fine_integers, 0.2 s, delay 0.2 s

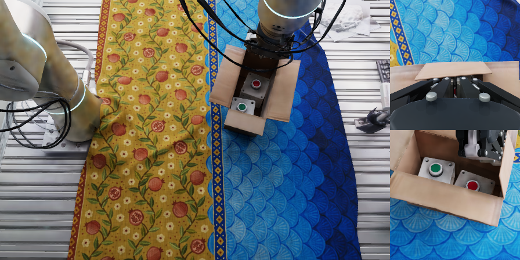R 542 120 180, 11 35 -93, 95 -31 -1, 1. Camera 350 -368 826, 0 37 -93, 100 0 0
54184,11992,17963,-23411,-16896,-4303,94

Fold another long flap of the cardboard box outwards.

55661,17551,17179,-24857,-18443,-839,16
